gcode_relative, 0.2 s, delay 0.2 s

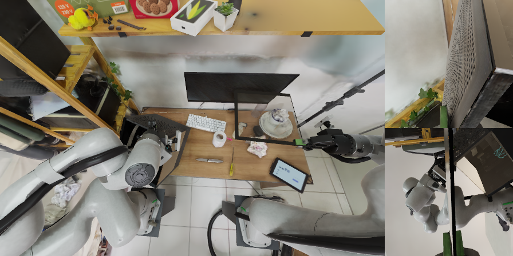R 281 -379 433, 0 100 0, 0 0 -100, 5. L 330 227 379, 68 23 -69, -71 1 -70, 11. Camera 66 3 971, 43 7 -90, 8 -100 -4

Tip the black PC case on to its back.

T1 G91 G1 X0.0 Y0.0 Z0.0 A0.0 B0.0 C0.0 S0.3
T2 G91 G1 X27.2 Y2.0 Z0.3 A-0.3 B3.7 C0.3 S0.2
